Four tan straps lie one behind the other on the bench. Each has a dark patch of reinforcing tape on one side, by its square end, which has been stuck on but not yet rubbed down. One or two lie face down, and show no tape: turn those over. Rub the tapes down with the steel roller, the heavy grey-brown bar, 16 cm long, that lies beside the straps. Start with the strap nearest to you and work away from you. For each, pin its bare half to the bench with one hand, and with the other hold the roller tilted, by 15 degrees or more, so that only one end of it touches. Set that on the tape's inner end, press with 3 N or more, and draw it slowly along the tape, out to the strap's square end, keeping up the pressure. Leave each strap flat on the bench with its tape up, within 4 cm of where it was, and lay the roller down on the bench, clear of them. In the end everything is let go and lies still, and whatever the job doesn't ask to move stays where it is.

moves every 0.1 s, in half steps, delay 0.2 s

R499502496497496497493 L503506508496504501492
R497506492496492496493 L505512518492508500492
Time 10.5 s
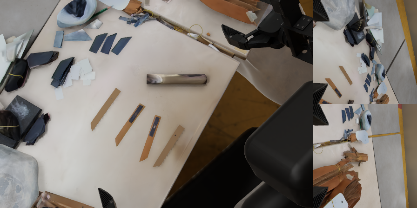C578 R543749365439558554566500575108e647733294 L457750258470558576593499537108e542712162

R493506490494484492488e501494557 L512522539484514502484e409504473
R491514480490476485491e494492584 L517532555480520503488e374512478
R494510489493476482488 L524536562476526502484
R488508489491476483491 L521534565476524502489
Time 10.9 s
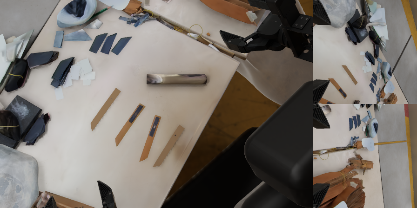C578 R542753359437566542557502582097e645733302 L459755264476566571596504529094e529714160

R489502497494484492494e503476572 L512516551486518503493
R487502496494484492491e526454580 L512518551486518503489
R495520476490474482493 L515534553479520502491
R494512489493482487495 L511520546486518503493e399512553
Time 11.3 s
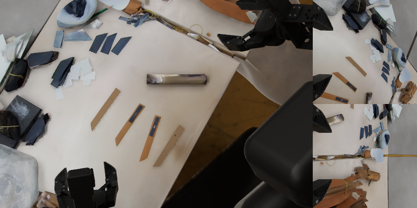C578 R540754357438572530546503589088e643731316 L462761273483575564598508516083e507719164

R491510489494482489491e508448572 L518520539484518502490e408504558
R490516476488474483492e504432588 L529536536476522502492
R494518477488472480487 L543536533475526503487
R490516482488472483491 L553534517473524505490e380448573
